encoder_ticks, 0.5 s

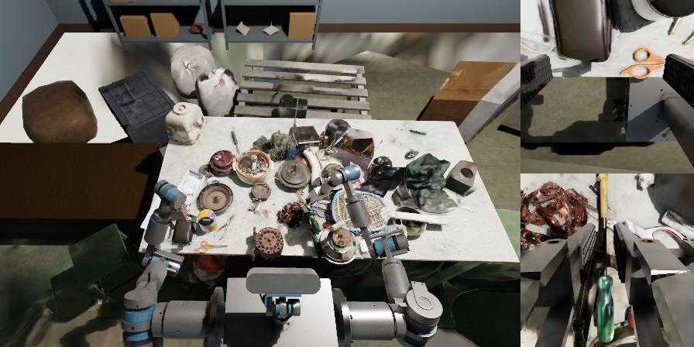R joints 156 -81 -119 -59 38 102 2, 586 -196 72, 20 15 -97, 37 -93 -7, 17. L joints -123 -80 110 -116 -31 140 -37, 417 395 148, 1 0 -100, -1 -100 0, 93. Camera -113 42 1372, 56 1 -83, 1 -100 -1
3818,1131,693,1376,2481,3211,2066,17,651,1140,3304,730,1697,3643,1631,93

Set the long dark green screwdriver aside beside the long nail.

3786,1115,724,1384,2437,3192,2048,16,651,1140,3304,730,1697,3643,1631,93
